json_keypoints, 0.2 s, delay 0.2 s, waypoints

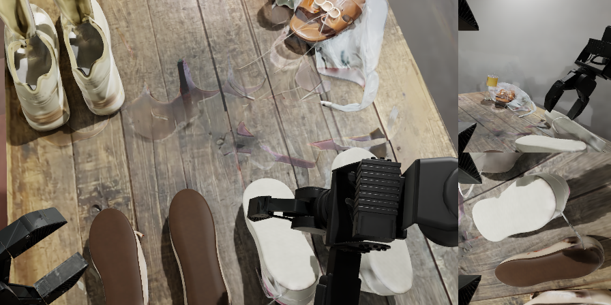R 363 -36 167, 25 25 -93, 30 90 33, 108. L 373 230 299, 47 -87 -15, -25 3 -97, 108. Camera 154 94 964, 39 -9 -92, -23 -97 0
{"right": {"points": [332.5, -66.9, 279.4, 343.5, -93.7, 146.5, 382.5, 20.8, 188.3]}, "left": {"points": [316.5, 334.2, 317.3, 356.9, 232.0, 237.3, 389.0, 227.8, 361.1]}}

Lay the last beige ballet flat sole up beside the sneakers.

{"right": {"points": [333.1, -70.0, 280.3, 344.0, -96.0, 147.2, 383.6, 18.1, 189.7]}, "left": {"points": [316.4, 334.5, 317.6, 357.0, 232.6, 237.4, 388.8, 228.0, 360.9]}}
